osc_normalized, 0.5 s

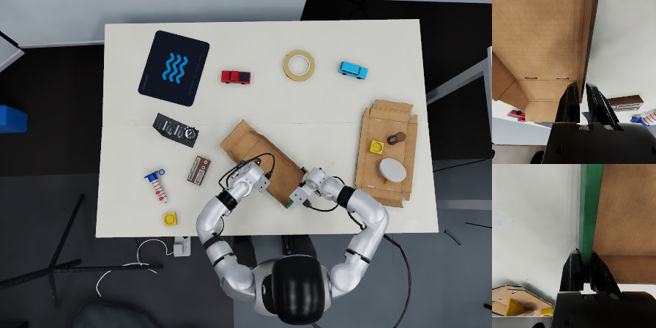R 278 -109 24, -2 -2 -100, 70 71 -3, 9. L 342 120 41, 21 18 -96, -72 70 -3, 13. Camera 224 109 1222, 11 0 -99, -4 -100 0

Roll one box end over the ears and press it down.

[0.000, 0.000, 0.000, 0.000, 0.000, 0.000, 1.00, -0.014, 0.003, 0.239, -0.011, -0.006, -0.010, 0.69]
